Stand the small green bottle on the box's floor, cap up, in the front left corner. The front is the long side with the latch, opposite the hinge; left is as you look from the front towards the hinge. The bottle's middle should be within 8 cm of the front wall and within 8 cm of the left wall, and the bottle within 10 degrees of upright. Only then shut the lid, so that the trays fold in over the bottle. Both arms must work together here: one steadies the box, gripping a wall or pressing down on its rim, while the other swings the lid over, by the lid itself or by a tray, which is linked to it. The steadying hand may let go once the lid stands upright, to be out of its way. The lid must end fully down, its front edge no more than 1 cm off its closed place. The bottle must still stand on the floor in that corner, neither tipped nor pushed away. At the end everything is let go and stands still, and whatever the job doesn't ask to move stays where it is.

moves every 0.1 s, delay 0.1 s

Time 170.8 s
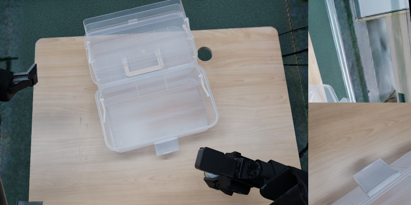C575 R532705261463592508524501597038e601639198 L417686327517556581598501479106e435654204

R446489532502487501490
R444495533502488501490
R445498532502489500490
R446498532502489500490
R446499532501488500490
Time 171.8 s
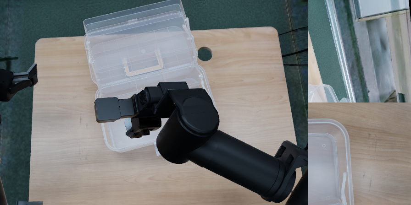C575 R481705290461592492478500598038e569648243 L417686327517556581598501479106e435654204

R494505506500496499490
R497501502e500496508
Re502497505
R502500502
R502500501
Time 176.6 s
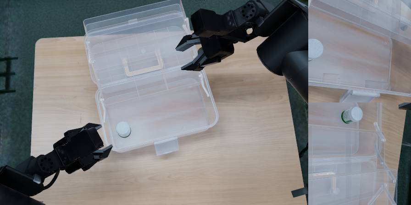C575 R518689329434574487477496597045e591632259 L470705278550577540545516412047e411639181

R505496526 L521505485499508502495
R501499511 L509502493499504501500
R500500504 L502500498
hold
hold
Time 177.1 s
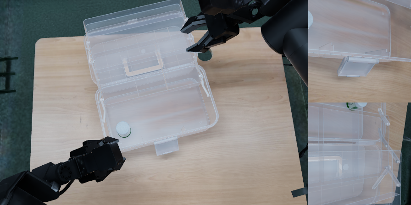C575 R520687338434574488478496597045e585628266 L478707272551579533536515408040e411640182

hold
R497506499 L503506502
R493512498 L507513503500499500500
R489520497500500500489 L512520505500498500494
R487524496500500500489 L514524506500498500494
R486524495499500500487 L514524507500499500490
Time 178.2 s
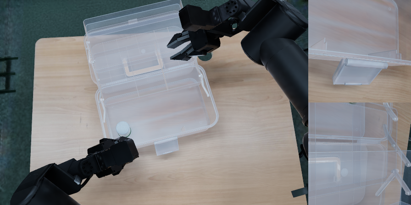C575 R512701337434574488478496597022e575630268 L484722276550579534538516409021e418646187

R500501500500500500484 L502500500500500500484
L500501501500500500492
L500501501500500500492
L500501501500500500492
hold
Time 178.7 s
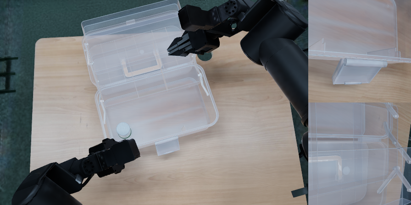C575 R512701337434574489478495597004e575631268 L485722276551579534537515408009e419646188

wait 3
R501497497
R502494494
R504488486
R506484480
R508483472
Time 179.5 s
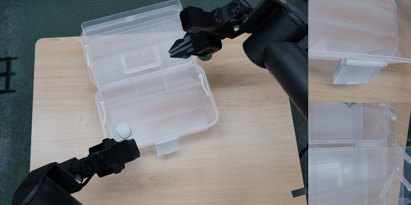C575 R513697332434574489478496598004e583632262 L485722276551579534537515408009e419646188

R509484467
R510489463
R511493461
R511499460
R510504460
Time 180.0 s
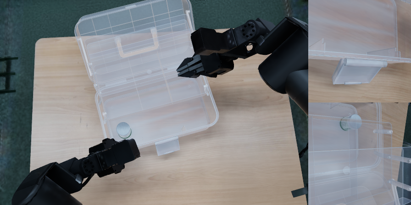C575 R518691317434574489479495598004e597634250 L485722276551579534537515408009e419646188

R509508464
R508511467
R506512473
R504512478
R502509486
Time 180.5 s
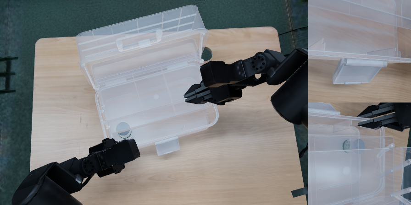C575 R522695302434574489478495597004e605634239 L485722276551579534537515408008e419646188

R500506491
R499502496
R498500498
R498499499
R498499499
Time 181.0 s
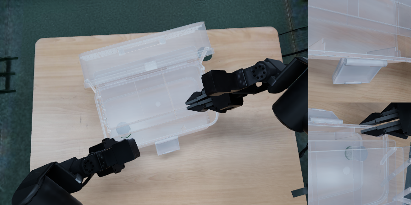C575 R523697299434574488478496598004e607634237 L485722276551579534537515408008e419646188

R497499500
R497499500
R498499500
R498499500
R497499500
R497499500
R498499500
R498499500
R497499500
R497499500500500500520 L500500500500499500514
R498499500500500500520 L500500500500499500514
R498498500501499501516 L500500499500500500511
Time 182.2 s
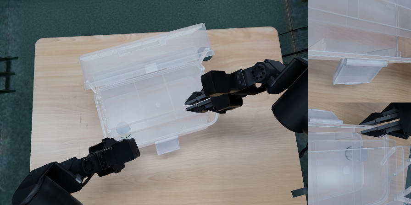C575 R522698299434574488478496598013e607634237 L485722276550579534537516409014e419646188

R500498501501500500505
R502500501
hold
hold
hold
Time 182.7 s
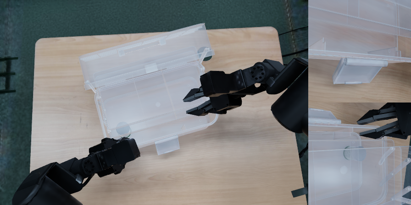C575 R522697299434574489478496598023e607634237 L485722276550579534537515409020e418646187

R500492500500500500506 L496492498
R500483500500500500506 L493484495
R499464502505499502532 L478474488500500500510
R499450504509498503530 L466467482500500500510
R496445511515498504540 L451469479500499501515
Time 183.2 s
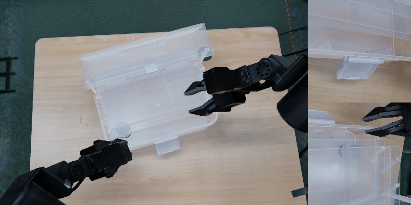C575 R522684300433574492477489597052e609632238 L477712272551579534537516408028e411639182

R492445518520497505540 L446474477500499501511
R485460532513498504540 L445479477499500501514
R479474545505499502528 L449480479499500501510
R475487550502500501514 L462486485500499501509
R476496550501500500505 L475492490500499501505
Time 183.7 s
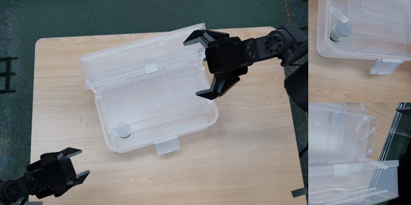C575 R515667317430571504476471592106e607630244 L453700263551579534537516409047e398622172

R482500535 L489497495
R488499523e480504515 L497499498
R495499510e490503505
R497498503
R499498501
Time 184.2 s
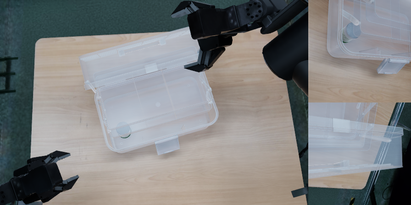C575 R510668327430571504475471592107e597632254 L450699262550580534538516409049e397619169

R499499501
hold
R498499500
hold
hold
hold
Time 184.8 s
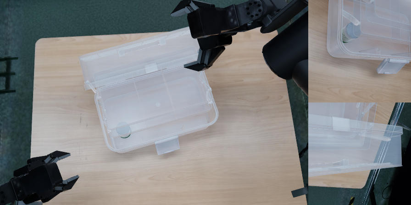C575 R510668328430571504475471592107e597632254 L450699262550579534538516409049e397619169

hold
R499505496504499501500
R499510493507497503500
R501520497504497501500
R501526505
R500522499503501501500
R503516492507501503500
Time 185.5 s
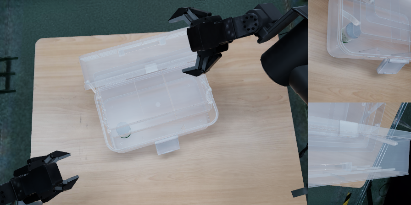C575 R509675328428568509474461588107e598633250 L450699262550579534538516409049e397619169

R508513483510500503500
R509509480512500503500
R510510472516500505500
R512514467520499506500
R514519461520499506500
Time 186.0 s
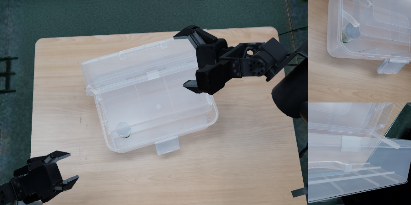C575 R511678320423558526478438575107e605634239 L450699262550579534538516409049e397619169

R515520460519500507500
R514523461518500506500
R513526463516500504500
R511523469512499504500
R509520474509499503500
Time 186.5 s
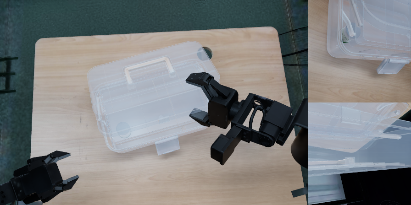C575 R517687301417535544487412546107e613632222 L450699262550579534538516409049e397619169

R507519483510500503500e497505486
R505520486510500503500e493508489
R504521490508501503500
R504523491507500502500
R505529490504500499500
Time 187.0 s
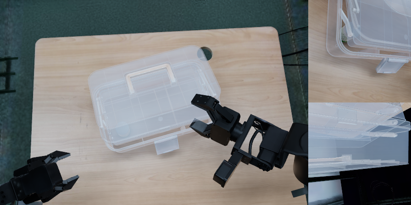C575 R518691297415517550496403526107e611634217 L450699262550579534538516409049e397619169

R506535490502500497500
R506537489500500496500
R500500500500500500500
R500500500500500500500
R502507498
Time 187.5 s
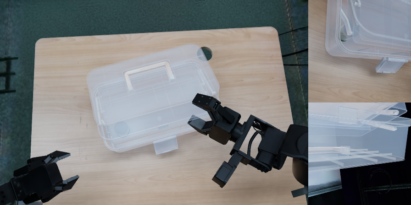C575 R518690297415512551499402522106e611635217 L450699262550579534538516409049e397619169

hold
hold
hold
R499501498500500497500
R498501496499500493500
R499499495498500495500
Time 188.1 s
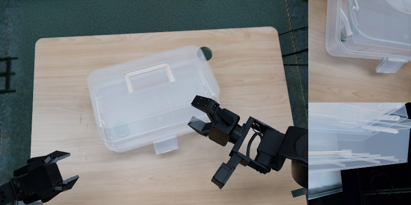C575 R517691297416517551494403522106e611635216 L450699262550579534538516409049e397619169

R501499496497500499500
R502501497
R501500498
hold
hold
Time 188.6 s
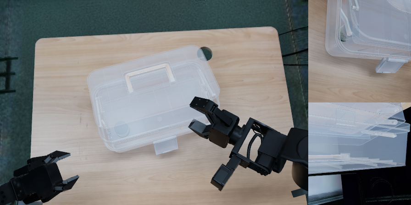C575 R517690296416519551493403525106e612634215 L450699262550579534538516409049e397619169

hold
R501501498
R502501497
R502502497
R501503497
R501506498
R501509498
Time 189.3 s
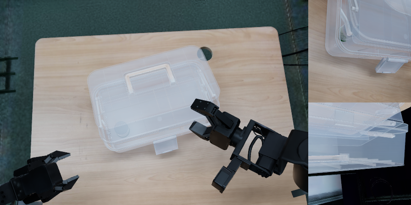C575 R518691294416519551493403525106e612634215 L450699262550579534538516409049e397619169

R500511498
R499512499
R499513500
R499513500
R499511500
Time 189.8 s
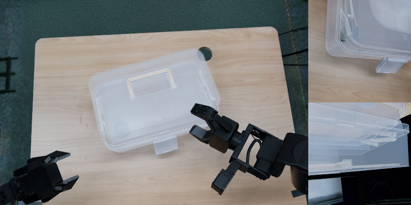C575 R518697293416519551493403525106e610636215 L450699262550579534538516409049e397619169

R499510499
R499508499502500500500
R499507499
R499504500
R499502501
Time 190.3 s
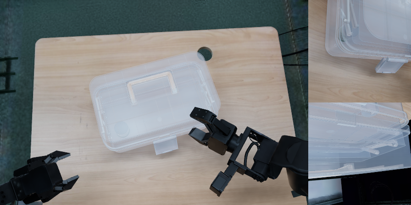C575 R518701293416518551493403524106e608638216 L450699262550579534538516409049e397619169

hold
hold
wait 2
R502499496
R505499492
R517496488
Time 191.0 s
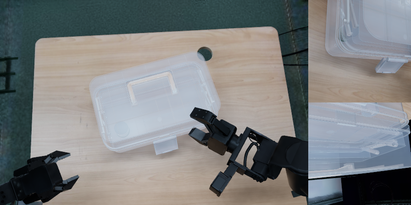C575 R519701291416518551494403523107e609636215 L450699262550579534538516409049e397619169

R528493488
R535490487
R536489485
R528492488
R518496491
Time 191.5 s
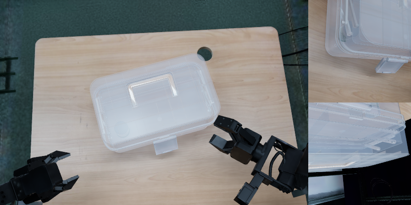C575 R534696286416518551493403523107e617628212 L450699262550579534538516409049e397619169

R508498495
R504501497
R501501498
R501501498
R501501499
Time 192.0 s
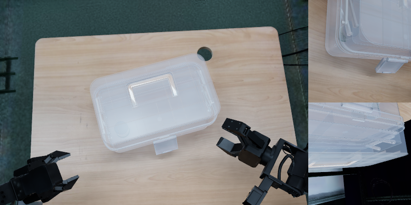C575 R535695285416518551493403523107e620625211 L450699262550579534538516409049e397619169

hold
hold
hold
hold
hold
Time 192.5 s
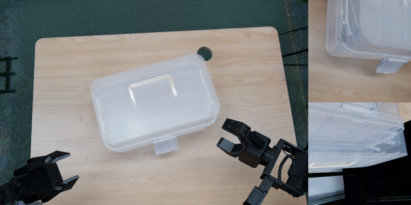C575 R535695284416518551493403523107e620625211 L450699262550579534538516409049e397619169

hold
hold
hold
hold
hold
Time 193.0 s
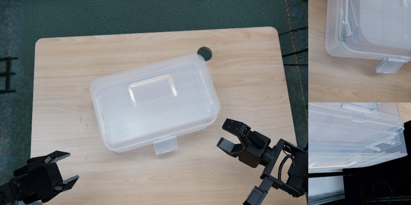C575 R536695284416518551493403523107e620625211 L450699262550579534538516409049e397619169

done
